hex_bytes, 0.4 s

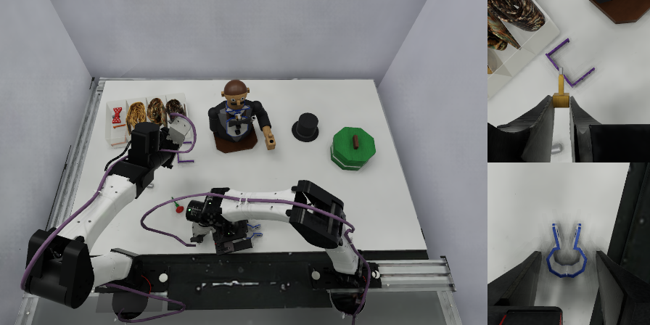R 30 936 293, 17 98 3, 20 0 -98, 68. L -193 810 515, 28 54 79, 85 24 -47, 16. Camera 962, 2 87 50, 100 -3 0

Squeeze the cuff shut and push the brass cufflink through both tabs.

80A7F78027F98147F9B298067FE801800800800FFF
